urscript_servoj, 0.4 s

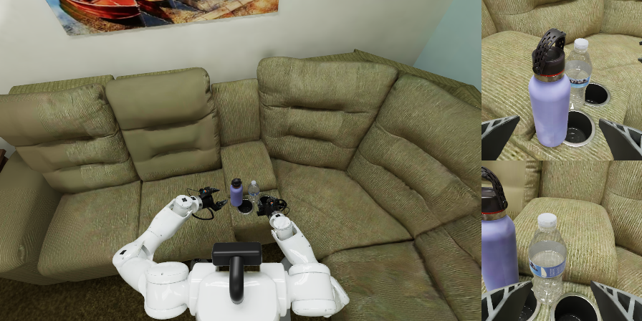R joints -90 -64 62 -92 22 18 -8, 488 -119 203, 83 27 -49, 34 -94 6, 57. L joints 61 -44 -35 -78 -43 9 -24, 503 114 227, 50 -67 -54, -78 -62 5, 73. Camera -103 -27 1456, 56 3 -83, 1 -100 -3
servoj([-1.5765, -1.1235, 1.0773, -1.5995, 0.3867, 0.3064, -0.1399]) # right
rq_move(73) # right
servoj([1.0694, -0.7612, -0.6088, -1.3666, -0.7550, 0.1609, -0.4269]) # left
rq_move(23) # left

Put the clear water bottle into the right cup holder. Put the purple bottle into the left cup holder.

servoj([-1.3680, -1.1462, 1.0377, -1.4769, 0.4370, 0.4502, 0.0121]) # right
rq_move(76) # right
servoj([0.9440, -0.9044, -0.5795, -1.2804, -0.7361, 0.3775, -0.3452]) # left
rq_move(27) # left
